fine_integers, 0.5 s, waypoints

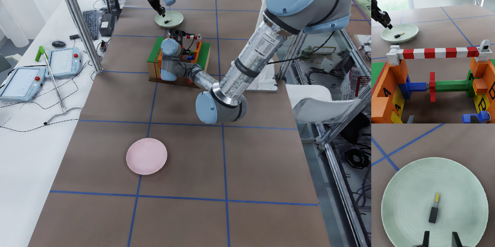R 625 -548 97, -31 -32 -90, -74 68 2, 34. L 460 -21 165, -11 -75 -65, -99 16 -3, 76. Camera 377 1112 1026, 3 -58 -82, -100 -4 0
62497,-54809,9707,10906,-24760,2336,3411,45954,-2052,16501,15414,-18438,7358,7554

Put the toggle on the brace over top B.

62930,-56305,7890,9373,-24899,2446,3391,45945,-2069,16492,15429,-18437,7342,7572
